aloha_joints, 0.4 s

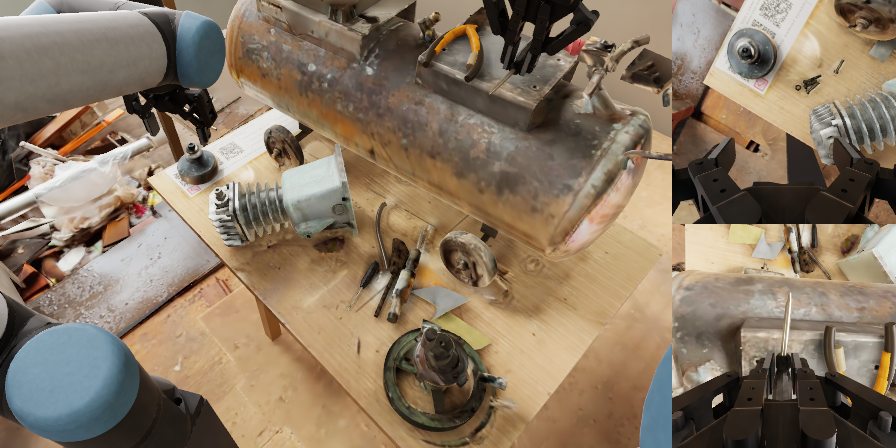R joints -170 -94 92 -94 -92 211, 459 -103 387, 13 -1 -99, 36 93 3, 15. L joints -186 -97 121 -114 -90 -6, 418 396 190, 0 -1 -100, 0 -100 1, 85. Camera -112 -17 729, 60 16 -79, 25 -97 -1
[-3.254, -1.692, 2.116, -1.993, -1.575, -0.111, 1.00, -2.968, -1.649, 1.603, -1.648, -1.604, 3.687, 0.18]

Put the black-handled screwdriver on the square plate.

[-3.254, -1.692, 2.116, -1.993, -1.575, -0.111, 1.00, -2.967, -1.649, 1.630, -1.677, -1.603, 3.686, 0.02]
